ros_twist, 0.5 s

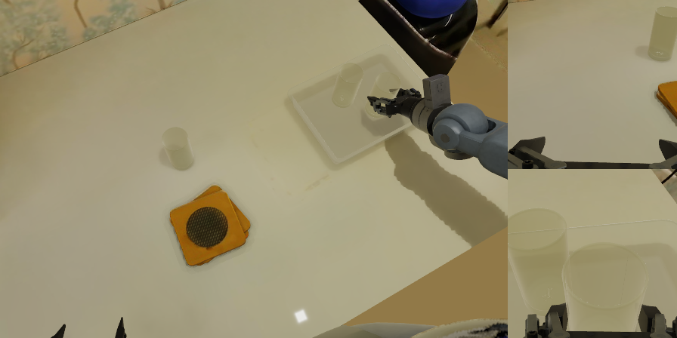R 577 -452 71, 76 -2 -66, -3 -100 0, 62. L 295 335 154, 78 -22 -59, -27 -96 1, 103. Camera 131 82 971, 38 -15 -91, -38 -93 0

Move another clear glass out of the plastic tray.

right_twist: {linear: {x: 0.001, y: 0.000, z: 0.109}, angular: {x: 0.00, y: -0.01, z: 0.00}}
right_gripper: {position: 0.021}
left_twist: {linear: {x: 0.000, y: 0.000, z: 0.000}, angular: {x: 0.00, y: 0.00, z: 0.00}}
left_gripper: {position: 0.103}
